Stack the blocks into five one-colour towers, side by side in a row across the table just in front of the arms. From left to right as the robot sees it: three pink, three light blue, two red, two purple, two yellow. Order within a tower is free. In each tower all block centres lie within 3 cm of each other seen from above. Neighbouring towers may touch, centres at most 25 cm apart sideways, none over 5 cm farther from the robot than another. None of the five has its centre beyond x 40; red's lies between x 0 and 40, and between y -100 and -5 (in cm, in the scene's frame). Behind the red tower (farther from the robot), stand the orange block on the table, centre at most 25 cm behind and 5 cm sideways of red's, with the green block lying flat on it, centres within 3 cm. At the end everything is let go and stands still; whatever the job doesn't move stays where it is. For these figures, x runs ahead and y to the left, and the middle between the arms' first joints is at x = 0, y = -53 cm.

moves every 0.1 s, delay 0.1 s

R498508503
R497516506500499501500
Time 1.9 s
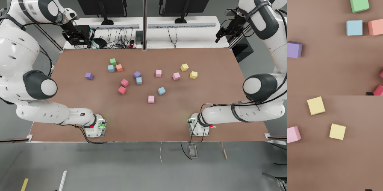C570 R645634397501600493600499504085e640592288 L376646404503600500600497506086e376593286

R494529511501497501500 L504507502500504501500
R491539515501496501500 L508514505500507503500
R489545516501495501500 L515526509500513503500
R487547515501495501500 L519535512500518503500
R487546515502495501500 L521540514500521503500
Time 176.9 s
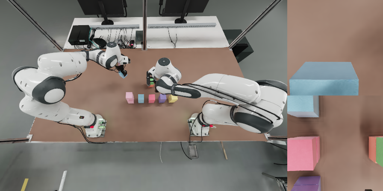C570 R530704340497600501497499600085e616594266 L447713380500600498576498435053e387595290

R562506505500500496500 L521485455502517501490
R565506504500500495500 L520484455502517501490
R566507503500500495500 L518485456502517501490
R566509501499501495500 L517485457502517501490
R566512500499501495500 L517486458502517500490
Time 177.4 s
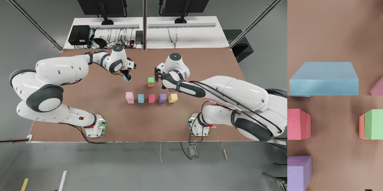C570 R546701347496600502496498600085e619595258 L460708366500600498561498421053e389594283

R565514499498501495500 L517486459502517500490
R565515498498500496500e511502482 L517487459502517501490
R564516497497500496500e512501485 L517488459502517501490
R564517496496500496500 L518490460502517501490
R564519497496500496500 L519492460502517501490
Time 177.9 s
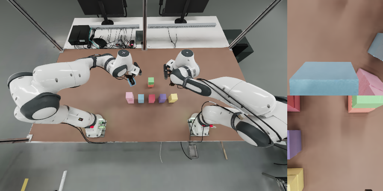C570 R564699354496600503496496600085e621596252 L472704352500600498543498410053e389593277

R564520496496500495500 L520494461502517501490
R561521495496500495500 L520497462501517500490
R557521494496500495500 L521499463501517500490
R551521492497500494500 L521505465501517500490
R545521491497500494500 L522510467501517500490
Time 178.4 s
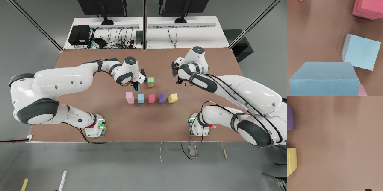C570 R579699359495600503497497600085e623595251 L482703337500600498524499403053e391593274

R536521488497500494500 L522520471501516500490
R529520486497500494500 L522529475501514500490
R524520485497499494500 L514527486501510500490
R522520485497499494500 L508532494502508500490
R522520485497499494500 L504532500503506500490
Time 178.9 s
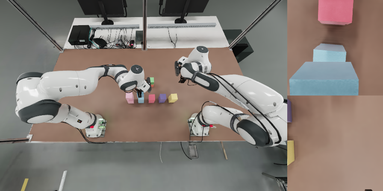C570 R584699360495600503497497600085e623596250 L491709325500600497508497400053e393594276

R522521485496500494500 L501531501504506501490
R522521485496500494500 L500526501504505501490
R522521485496500494500 L499523501503503501490
R521521485496500494500 L498520502504502500490
R521521485496500494500 L497518503504501500490
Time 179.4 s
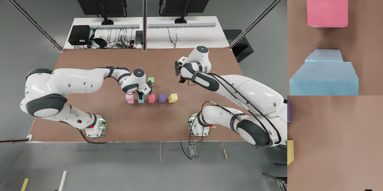C570 R584699360495600503497497600085e623596250 L493717324500600496503496400053e396595282

R518518486497500495500 L496516502504501500490
R514514489497500496500 L495514502504501501490
R513512490498500496500 L495513502504501501490
R513512490498500496500 L496514503504500500490
R512512490498500496500 L496514503504500500490
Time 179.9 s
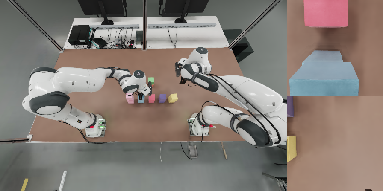C570 R586701359497600502497498600085e623596250 L493721324499600496503496400053e398596285

R512512490498500496500 L495513503504500500490
R512512490498500496500 L495510503504501500490
R512512490498500496500 L495507503505501500490
R512512490498500496500 L495506504505501501490
R510511491498500497500 L494505503505501501490
